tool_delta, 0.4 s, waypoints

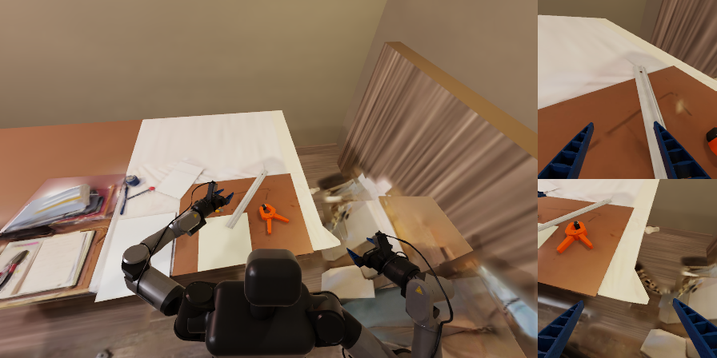R 395 839 336, -34 59 73, 90 -1 43, 101. L -209 970 687, 50 29 82, 87 -19 -46, 66. Camera 1071, 2 78 63, 100 -3 0

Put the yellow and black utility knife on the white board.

L493475478548497486502
